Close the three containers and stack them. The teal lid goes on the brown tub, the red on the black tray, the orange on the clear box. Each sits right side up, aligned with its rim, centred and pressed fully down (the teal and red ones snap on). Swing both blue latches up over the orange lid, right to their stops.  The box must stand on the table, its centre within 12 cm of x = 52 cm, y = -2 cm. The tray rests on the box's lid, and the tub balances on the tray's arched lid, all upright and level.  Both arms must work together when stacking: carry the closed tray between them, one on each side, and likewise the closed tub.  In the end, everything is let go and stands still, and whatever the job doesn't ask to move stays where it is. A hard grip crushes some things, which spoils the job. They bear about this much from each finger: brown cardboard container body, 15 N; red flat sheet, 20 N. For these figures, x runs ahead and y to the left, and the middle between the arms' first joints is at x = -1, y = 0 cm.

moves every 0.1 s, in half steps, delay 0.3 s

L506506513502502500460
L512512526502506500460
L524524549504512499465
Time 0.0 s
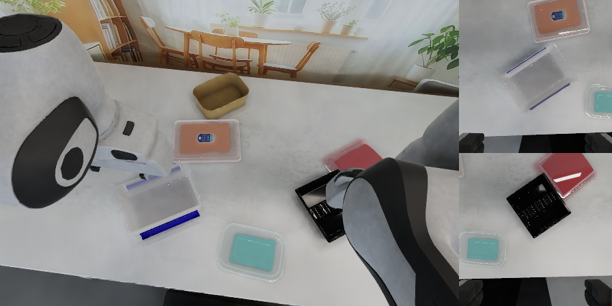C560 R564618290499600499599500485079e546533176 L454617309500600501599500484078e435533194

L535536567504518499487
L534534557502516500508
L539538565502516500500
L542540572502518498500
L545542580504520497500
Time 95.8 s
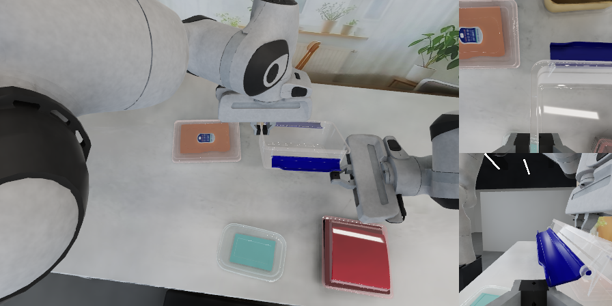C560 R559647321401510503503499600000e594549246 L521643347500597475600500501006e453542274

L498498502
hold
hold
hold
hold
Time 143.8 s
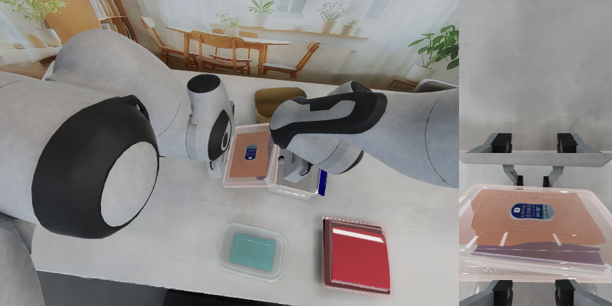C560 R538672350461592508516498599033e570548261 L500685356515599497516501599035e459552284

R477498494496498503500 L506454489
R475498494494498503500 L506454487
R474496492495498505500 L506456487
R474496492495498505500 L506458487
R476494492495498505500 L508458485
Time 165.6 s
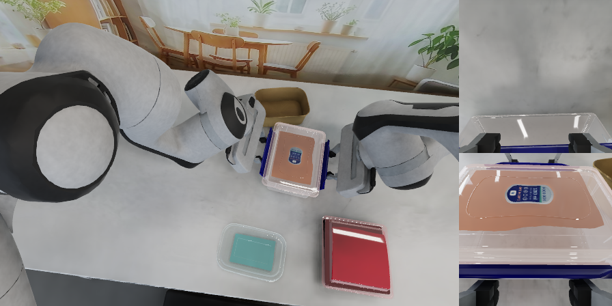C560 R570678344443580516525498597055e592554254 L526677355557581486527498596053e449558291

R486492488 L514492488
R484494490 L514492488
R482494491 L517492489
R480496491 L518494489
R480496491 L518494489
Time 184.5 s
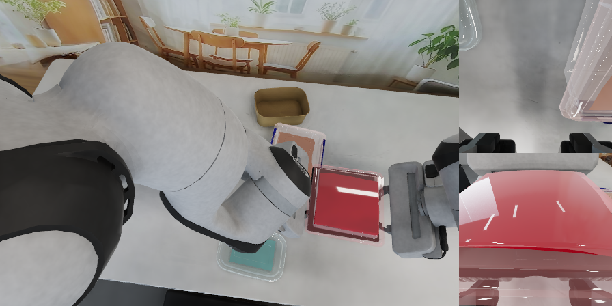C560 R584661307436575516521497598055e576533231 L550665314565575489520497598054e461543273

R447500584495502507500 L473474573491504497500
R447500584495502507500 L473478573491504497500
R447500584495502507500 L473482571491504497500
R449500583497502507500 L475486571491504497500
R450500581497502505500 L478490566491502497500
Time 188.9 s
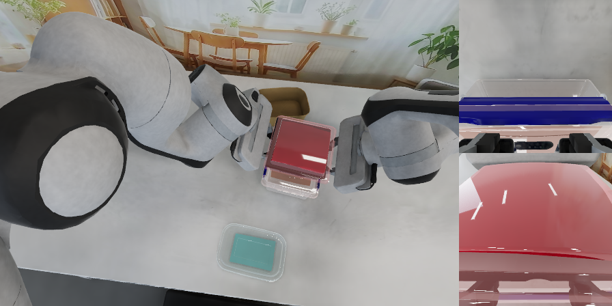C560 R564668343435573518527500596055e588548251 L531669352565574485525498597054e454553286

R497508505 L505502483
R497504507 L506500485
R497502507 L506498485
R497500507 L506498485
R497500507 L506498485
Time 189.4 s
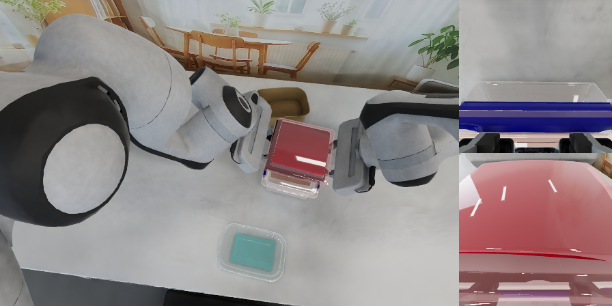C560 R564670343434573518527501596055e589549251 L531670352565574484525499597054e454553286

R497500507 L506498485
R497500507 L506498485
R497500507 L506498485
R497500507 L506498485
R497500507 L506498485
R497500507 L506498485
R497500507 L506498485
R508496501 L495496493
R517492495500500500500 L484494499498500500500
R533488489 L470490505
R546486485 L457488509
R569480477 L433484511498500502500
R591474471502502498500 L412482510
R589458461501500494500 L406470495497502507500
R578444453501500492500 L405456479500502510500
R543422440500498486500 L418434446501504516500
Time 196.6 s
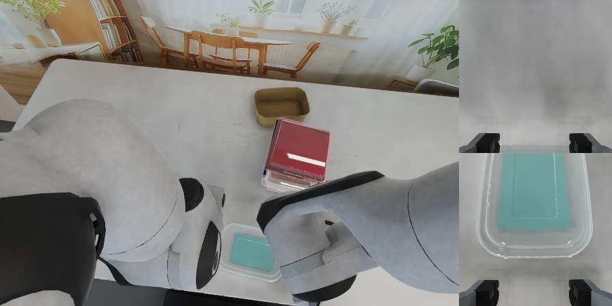C560 R543687283477597505524500597055e566538249 L492686295513599497523500597054e458537264

R491480508
R496484503
R507496493
R512506488
R510510486
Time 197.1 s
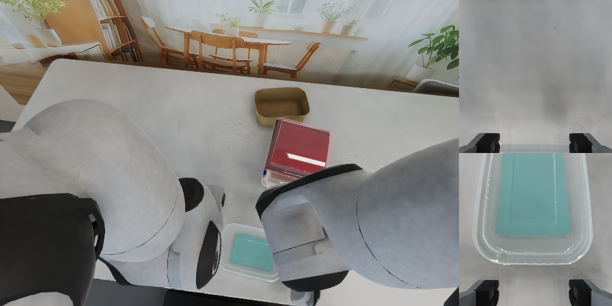C560 R541686285478597506522499598055e553536249 L492686295513599497523500597054e458537264

R503510491
R497508496
R494506501
R494506501
R496506503
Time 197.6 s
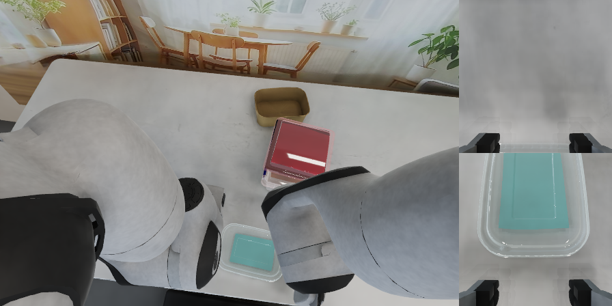C560 R543686283477597506524500597055e552535246 L492686295513599497523500597054e458537264

R499504504
R501502506
R501502506
R501500506
R503500504
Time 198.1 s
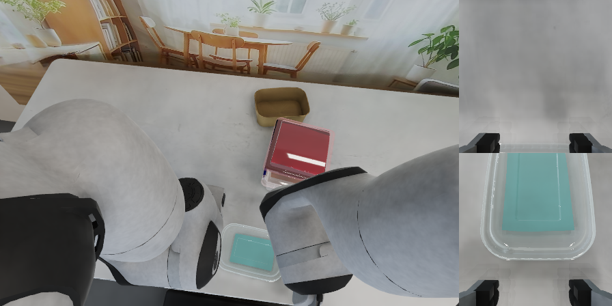C560 R542686283477597505523500597055e552535247 L492686295513599497523500597054e458537264

hold
hold
hold
hold
hold
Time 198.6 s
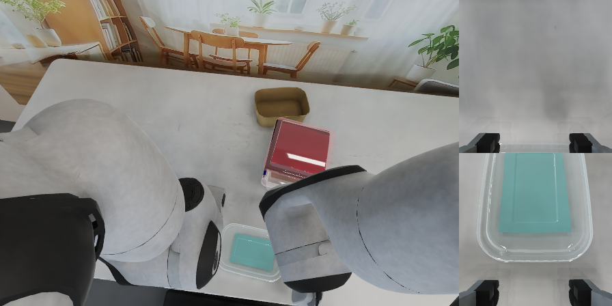C560 R542686284477597505523500597055e552536247 L492686295513599497523500597054e458537264

hold
R500506500 L500504500500500500491
R500512500 L500510500500500500491
R500518500 L500518500500500498483
R498522502 L498522502500500498483
R498520502 L498524502500500498483
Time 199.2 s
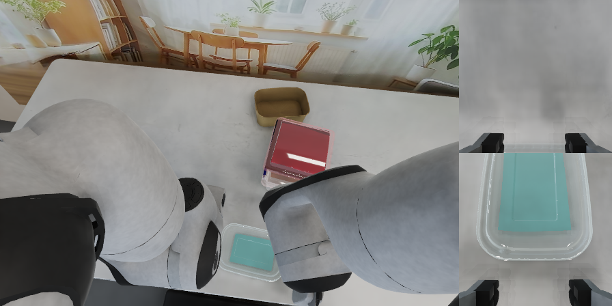C560 R543687283477597505523500597055e552536248 L492686295513599497523500597043e458537264

R499518504 L499524506502500498491
R501516506 L501526508502502498489
R503512506 L501522508
R503510506 L504520510502502498507
R501506504 L506518511
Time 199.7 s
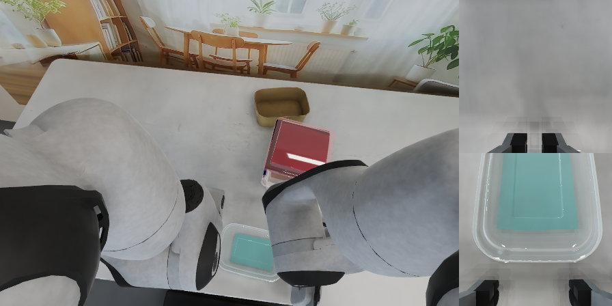C560 R542690283477597505523500597055e554538252 L492688294513599496522501597006e458538265

R499504504 L506514513
R497502505 L508514513
R497500505 L510514513
R495500507 L512514512
R493500507 L512514510
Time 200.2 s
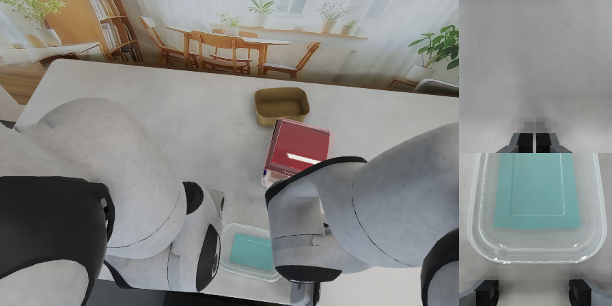C560 R542691283477597505523500597055e554540254 L492689294512599496523501597003e459539267

R493500505 L512512510
R494500503 L512512510
R494500503 L512512510
R494500503 L509512509
R494500503 L509512509
R494500503 L509512507
R494500503 L507510505
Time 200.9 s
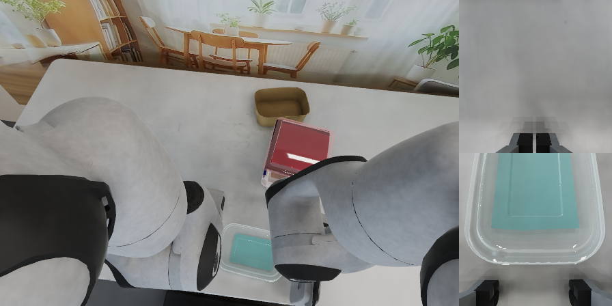C560 R542691283477597505523500597055e554540254 L492689294513599496523501597003e459539267

L503508504
hold
hold
L500500500
hold
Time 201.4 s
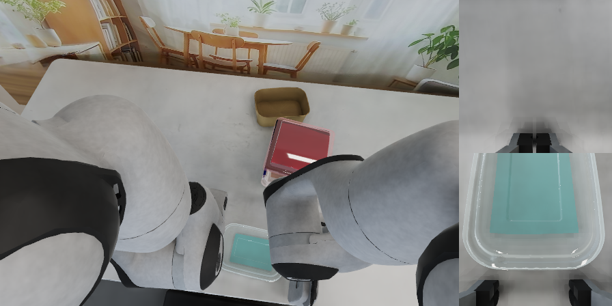C560 R541691284477597505523500597055e554540255 L494691295514599497524500597003e459541270

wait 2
R498500500 L500498500
R496500501
R494500501 L504498499
R490500502 L506498499
R488500502 L510498496
R488500502 L512498496
R486500502 L512498496
R486500502 L514498496
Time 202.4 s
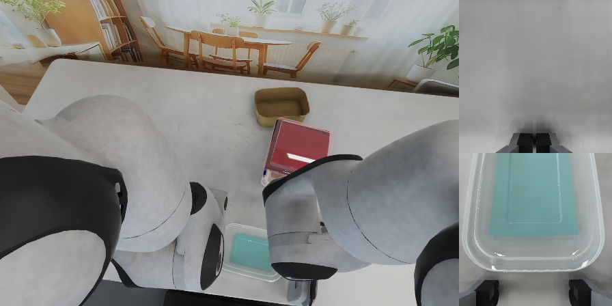C560 R540691284477597505523500597055e554540255 L494691295514599497524500597003e460541270

R483500505 L514498496
R479500505 L515498495
R477500506 L515498495
R475500506 L517498495
R475500506 L517498495
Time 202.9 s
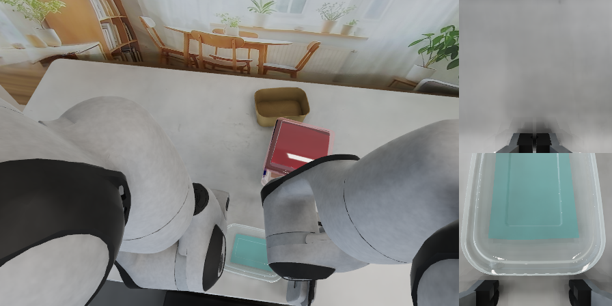C560 R540691284478597505523500597055e553540255 L495691295514599497524500597003e460541270

R475500508 L517498495
R475500508 L517498495
R475500508 L517498495
R475500508 L517498495
R475500508 L517498495
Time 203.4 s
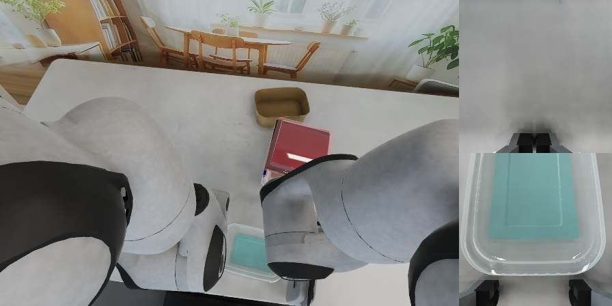C560 R540691284479598505523500597055e553540255 L495691295513599497523499597003e460541270

R475498508 L517496495
R477498508 L517496495
R477496508501498506500 L517494495
R477494508501498506500 L517492495
R477492508501498506500 L517490495
R477490508501498506500 L517488495
R477488508501498506500 L517486495
R477486506501500506500 L517484495
R477482506501500506500 L517480495
R476480504501500506500 L519478495
R478476503 L521474493
R480474501 L523472492
R480472501501500506500 L523470490
R480472499501500506500 L522468488
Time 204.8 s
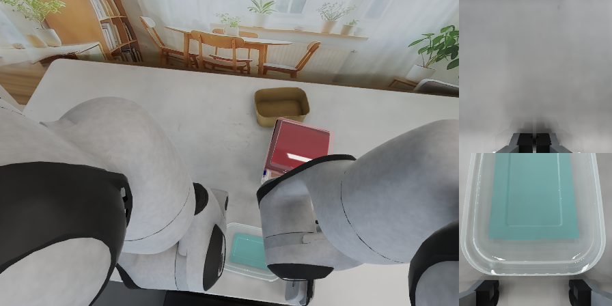C560 R540691285479598505523500597055e553540255 L494691295513599498523499597003e460541269

R480474499501498506500 L520470487e510476450
R477478498501498508500 L520474487e511478454
R477482498501500508500 L520478487
R479484497499500508500 L522480488
R478484500499500508500 L520482489496504499500
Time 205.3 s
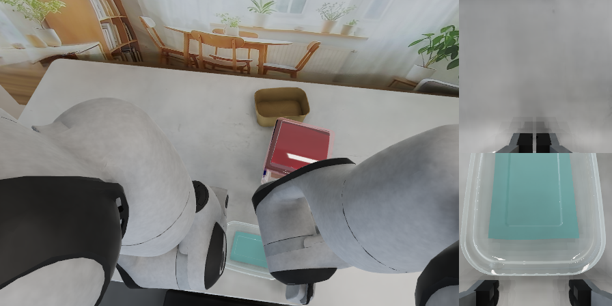C560 R540689285480598505523499597055e552539253 L494689296513599498522499598003e461540267

R478484500499500508500 L521482491496504499500
R478484500501500508500 L521482491496504499500
R478484500501500508500 L521482491495504497500
R480484499501500508500 L521482491495504497500
R480484499501500508500 L521482491495504497500
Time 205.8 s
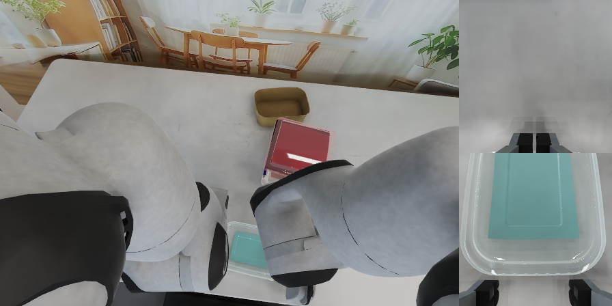C560 R540689285480598505523499597055e552538252 L494689295512599499522499598003e462539266

R480486499501500508500 L523482490495504497500
R480486499501500508500 L523482490495502497500
R480486499501500508500 L523482490495502497500
R480482499501500508500 L523478490495502497500
R480478501501500508500 L523474492495502497500
R480470503501500508500 L523466494495502497500
R481464505500500510500 L523460494
R481456505500500510500 L524454496
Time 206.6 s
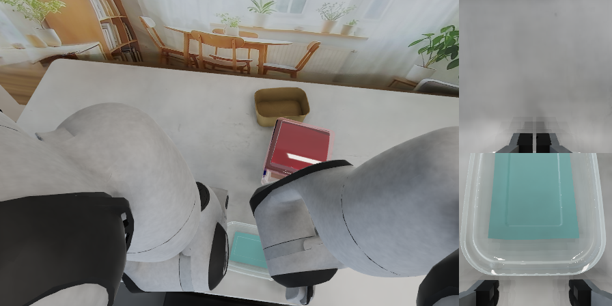C560 R540689285480598505523499597055e552538252 L494688295512599499522499598003e462539265

R483450505500500510500 L524448498
R483446507499500508500 L526444498
R485444508499500508500 L528442498
R485446508499500506500 L528442498
R485446508497498507500 L526442498
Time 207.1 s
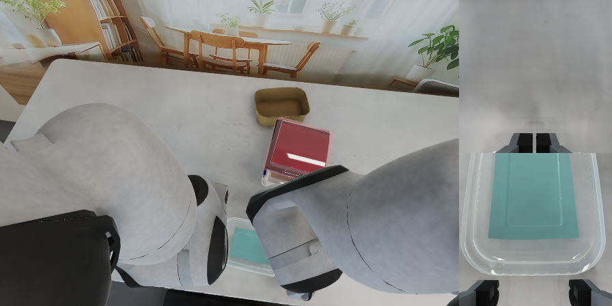C560 R540685287480598506522499597055e551535247 L494685297513599498522499598003e461537261

R483448509497498507500 L526444498496500501500
R483450509495498507500 L526444498
R483450507495500505500 L526444498
R485448506495500505500 L528442498496498499500
R487444510495500505500 L529438501
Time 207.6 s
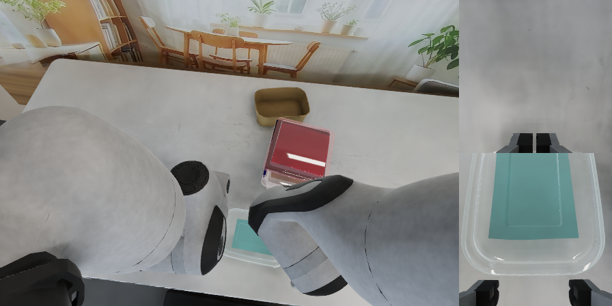C560 R541678291479597507521497598055e549531237 L495678301513599499522498598003e458533254

R488440512495498505500 L531434503
R490434516494498503500 L533428507
R489430520492498503500 L532422511496498501500
R490424526492498503500 L533416517
R489420530492498503500 L532410521
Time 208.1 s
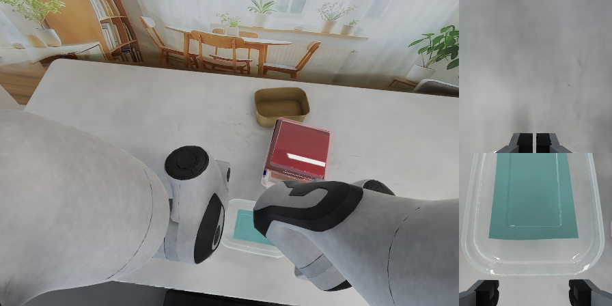C560 R542671296478597508520497598055e547529229 L496671305514599499521498598003e455530248

R489418532492498501500 L532410523496496503500
R487420532492498501500 L530410524
R487426532492498501500 L530416524
R487434532492498501500 L530424524496496503500
R489448534490498500500 L532436525
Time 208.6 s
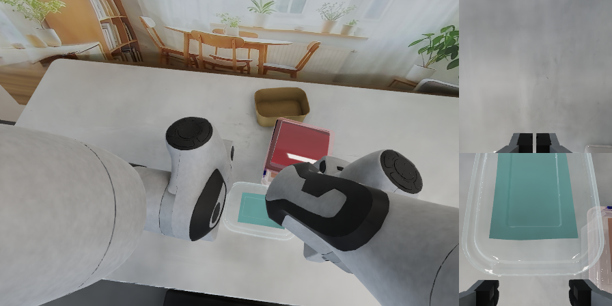C560 R544659303477597508518496598055e545527220 L498660311515599499519498598003e451528241

R490460536490498500500 L532448525496496503500
R491474542488496500500 L534462533496496503500
R492486550488496500500 L535472539494494503500
R493496560488496500500 L536482549494494503500
R495504568486496502500 L539490556494494503500
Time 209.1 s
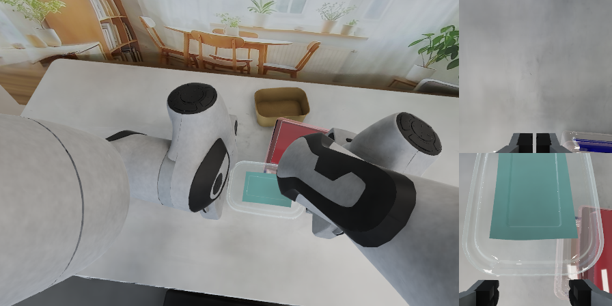C560 R547648312476597509516495599055e545527217 L500650319515599500517498599003e449527238

R498510573486496502500 L541494564494494503500
R499512579486496502500 L541496568494494503500
R499512581486496502500 L542496570494492503500
R499510583488496502500 L542496572494492503500
R499510583488496502500 L542494572494492503500
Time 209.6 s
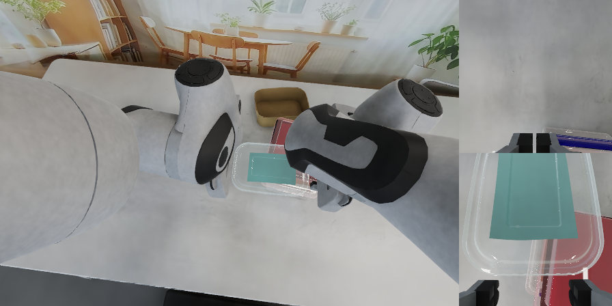C560 R549646324477597508512494599055e549528225 L503647330515599501514497599003e451529245

R499508583488496500500 L542494572494492503500
R499508583488496500500 L542494572494492503500
R499506583488496500500 L542492574494492503500
R499506583488496500500 L542492574494492503500
R499506583488496500500 L542492574494492503500
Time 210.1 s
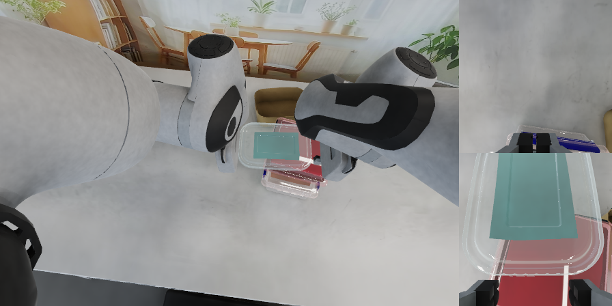C560 R553646340476597507508495600055e557532239 L506648344515599501509498600003e454533256

R497506583490494500500 L541492577494492503500
R497506585489494498500 L541492577495492505500
R497506585489494498500 L539492577497492505500
R497506585489496498500 L541492579497492505500
R497504585489496498500 L541492579496492503500
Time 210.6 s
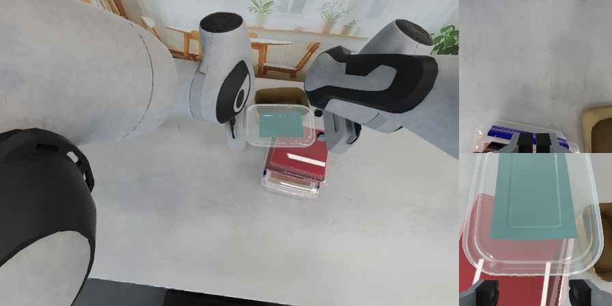C560 R557647356475597505504495600055e563539250 L510648358516599501505499600003e456538266

R499504585489496498500 L541490579496492503500
R499502585489494496500 L541490579496492503500
R499502585489494496500 L541490579497492505500
R499502581489496496500 L541488577499492504500
R499500579491496495500 L540488575499492504500
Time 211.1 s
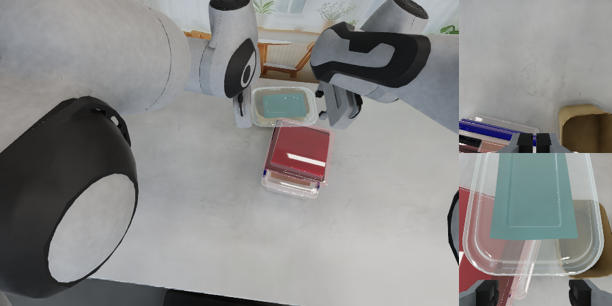C560 R561647372474596504500496600055e567548262 L514648372516599500501499600003e459545275

R497502571491496495500 L541490568499492504500
R497502567491496495500 L538490563499492504500
R495506558491496495500 L537494555499492504500
R494510552491496495500 L536498549499494504500
R493518542491498495500 L535506541499494504500
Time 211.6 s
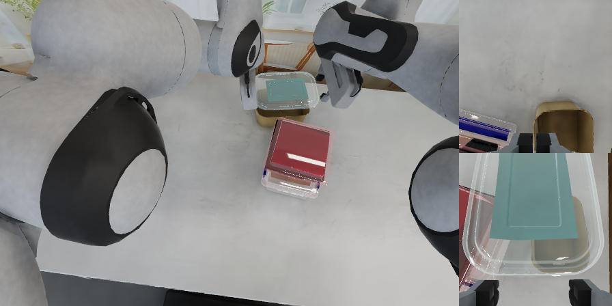C560 R564648386474597503496496600055e569559272 L517649384516599500498500600003e462553284

R492526536491498495500 L532514535501494504500
R488536528491498495500 L531526527501494504500
R487544522493498495500 L530534522
R487550520493498495500 L529542520
R487552518495498495500 L529546520
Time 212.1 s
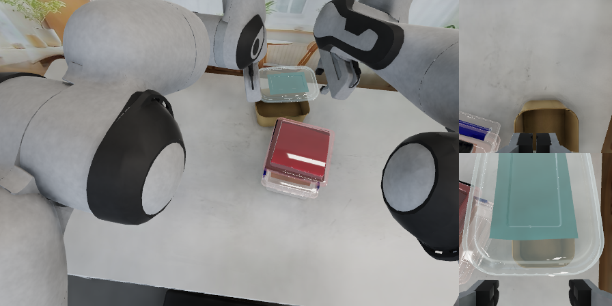C560 R566652395474597501495497600055e569569279 L519653392515599500496500600003e464561289

R487552518495498497500 L529544520
R487546518 L529540518
R486530514 L527524516
R486522514 L527516516
R486516512 L527510514
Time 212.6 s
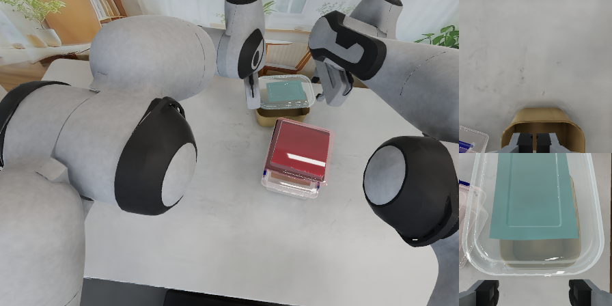C560 R566663397474597499494499600055e569578283 L519664394514599499495502600003e466568294

R485512510499498494500 L526506512
R483510509499498494500 L526504510
R483510507499498494500 L524504510
R483508507 L524502508
R483504505 L524496508e522510497
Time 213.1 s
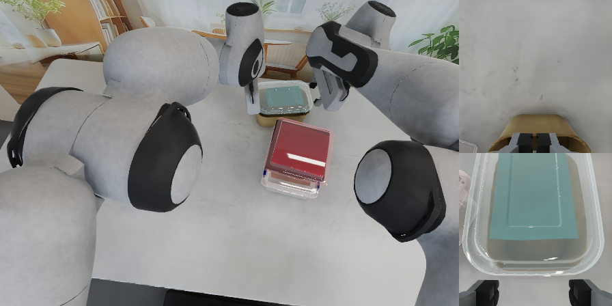C560 R567670399474596499493499600055e569584285 L520670395514599499494502600003e467573296

R485504505 L526496508e522510497
R485504505 L526496508
R486500504 L528492508
R486496504 L528488508
R485492505 L525484506
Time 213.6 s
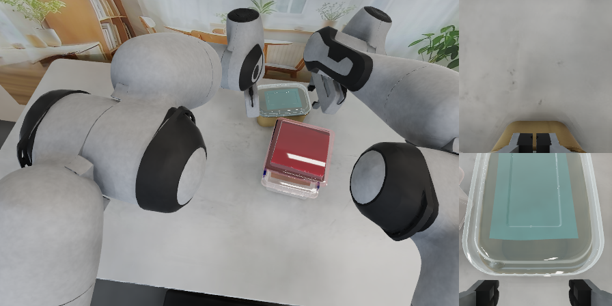C560 R566673399474597499493499600055e569586286 L519674396513599499494502600003e468575296

R485490505 L525482506
R484488503 L525480506
R484488503 L525480506
R484490503 L527482506
R484490503 L527482506
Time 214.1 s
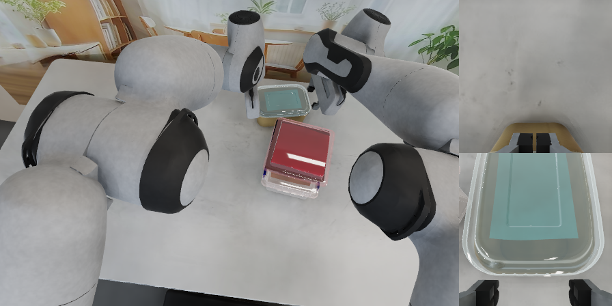C560 R567675399474597499493499600055e569587286 L519675396513599500494501600003e469576297

R484490503 L527482504
R484490503 L525482504
R484490503 L525482504
R484490503 L525480504
R484490503 L527480504
R489494506 L528482508
R493498509 L530482509
R491502508 L530488509
R491506506 L530492507
R488506504495500497500 L527496506
R488506504 L525496506
R486504504 L525496506
R486504502497500494500 L525498506
R486504502497500494500 L525498504
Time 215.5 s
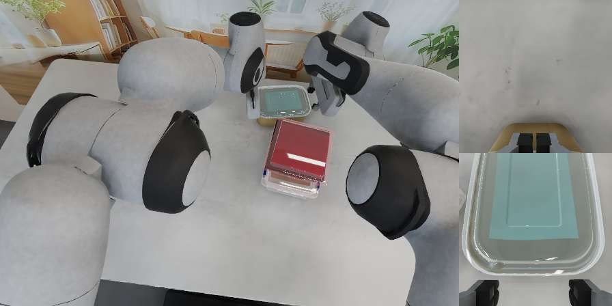C560 R567677400474597500493498600055e569589287 L520676397513599500495501600003e469577297

R486506502497500494500 L525498504
R488506502 L525498504
R488506502 L525496504
R488506502 L525496504
R488506500 L525496504
R488506500 L525496504
R488504500 L525496504
R488504500 L525496504
R488504500 L525496504
R488504500 L525496504
R488504500 L525496504
R488504500 L525496504
R488504500 L525496504
R488506500 L525496504
R486508502 L527500504
R486510502 L527502504
R486512502 L527504504
R486514502 L527506506
R486512502 L527506504
R484512503 L527504504
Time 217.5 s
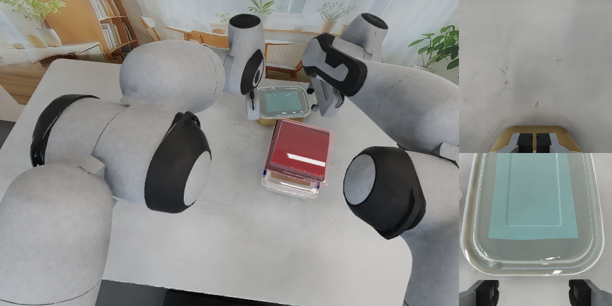C560 R567678400474597500493498600055e568591287 L520678397513599500494501600003e469578297

R484510501 L527504504
R484508501 L527504504
R484508501 L527504504
R484508501 L527504504
R486506498 L527504504
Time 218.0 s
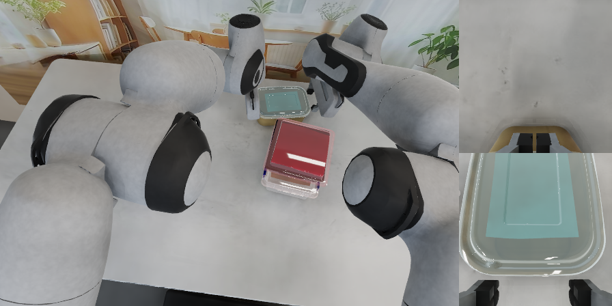C560 R567679401474597500493498600055e568592287 L520678397513599500494501600003e469579298

R486504498 L527504504
R486500498 L527504502
R486498498 L527504502
R486498498 L525502502
R486498498 L525502502
R486498498 L525502502
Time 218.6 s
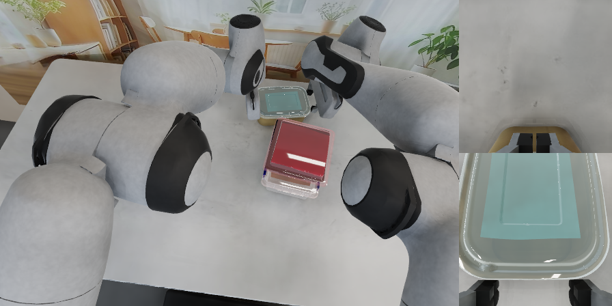C560 R567680401474597500493498600055e568593287 L520678397513599500494501600003e469579298

R486498498 L525502502
R486498498 L525502502
R486498498 L525502502
R486498498 L525502502
R494498499 L516500501
R500498500496500499500 L508496501
R510496500 L498496500500500500500
R518494501 L488496500
R526490500 L480494499502500498500
R536484500496500501500 L471490499
R534476499495500505500 L469484499501500492500
R534472499495502507500 L469476497500500486500
R530468497496502511500 L471470495499500480500
R526468496496502513500 L474466492500498478500
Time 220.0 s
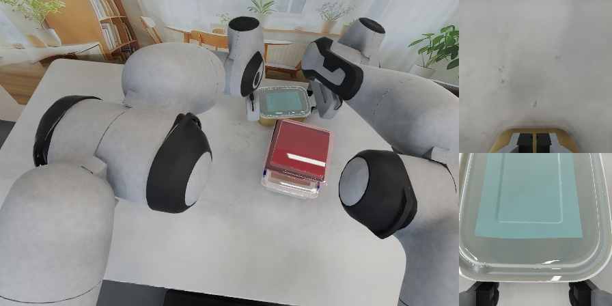C560 R568682401474597500493498600055e568595288 L520679397514599501495500600003e469579298

R523466494496502513500 L476462490500500478500
R523466494496502513500 L477460485500500478500
R521466495496502513500 L479460483499500480500
R521468495496502513500 L481462483499500480500
R519470495496502511500 L481464483499500484500
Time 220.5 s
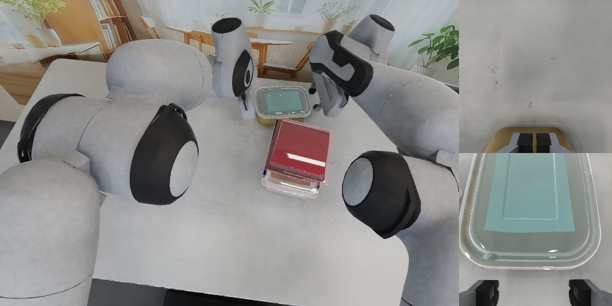C560 R569679401468595499493499600055e570596288 L519679399527596502494500600003e465578299

R519474495497502509500 L481466485500500486500
R519478495497500507500 L481470485501500492500
R519480495 L481472485
R519482495 L484474486
R519482495 L484474486
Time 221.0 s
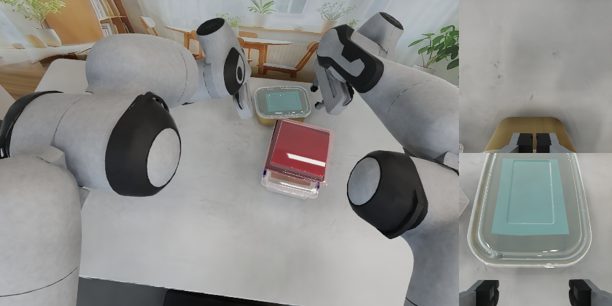C560 R569676401463593499494499600055e571596287 L519677398538593502494500600003e460576300

R519482495 L484474486
R519484495 L484478488
R514490496 L486484490
R508496497 L493494493
L499500494
